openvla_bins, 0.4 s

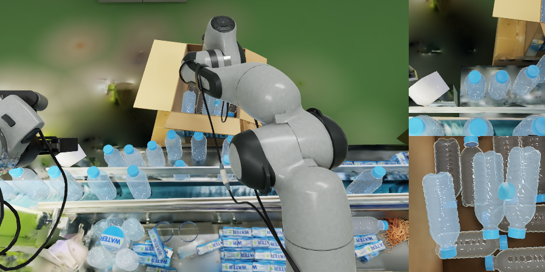R 16 -207 1135, -10 29 95, 97 25 2, 89. L -329 17 635, 0 -1 100, 100 0 0, 89. Camera 1068, 0 -49 -87

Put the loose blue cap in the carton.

128 128 128 129 128 128 255 128 128 128 128 128 128 253
